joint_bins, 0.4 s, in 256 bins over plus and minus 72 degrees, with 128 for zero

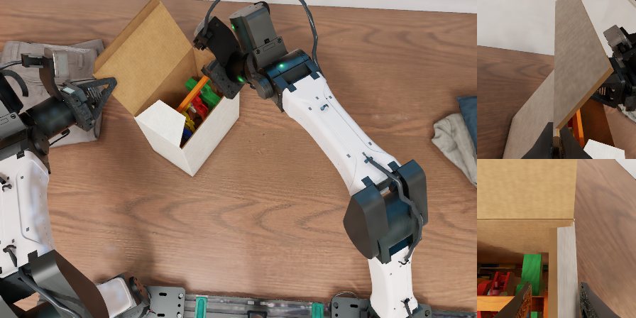R joints 34 126 114 -35 -18 -17, 459 119 202, 38 61 -69, 85 -53 -1, 32. L joints 30 84 60 -17 68 5, 375 289 270, 71 -65 -26, -44 -71 55, 3. Camera 48 39 921, 29 2 -96, 6 -100 0

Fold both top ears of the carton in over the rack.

126 117 114 142 123 130 135 128 128 128 128 128 128 0
